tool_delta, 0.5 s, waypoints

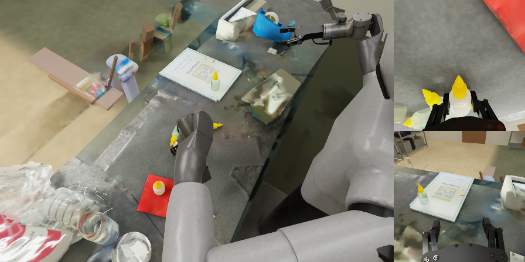R 336 573 800, -95 28 16, 17 1 98, 72. L -54 741 389, -17 95 28, -86 -1 -51, 36. Camera 761, 0 84 54, 100 0 0

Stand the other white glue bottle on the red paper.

L500507454516501472485
